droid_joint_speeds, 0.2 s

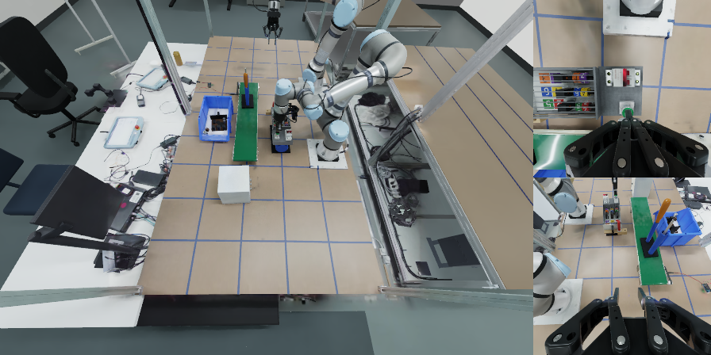R joints 56 -105 103 -73 -66 -125, 395 -345 352, 2 47 -88, 100 -3 0, 40. L joints -74 -72 -131 -66 90 193, 355 334 176, 0 0 -100, -5 100 0, 0. Camera 461 1142 1032, -4 -49 -87, -100 0 5

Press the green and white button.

[0.00, 0.00, 0.00, 0.00, 0.00, 0.00, 0.55, 0.00, -0.01, -0.01, 0.02, 0.00, 0.00, 0.99]
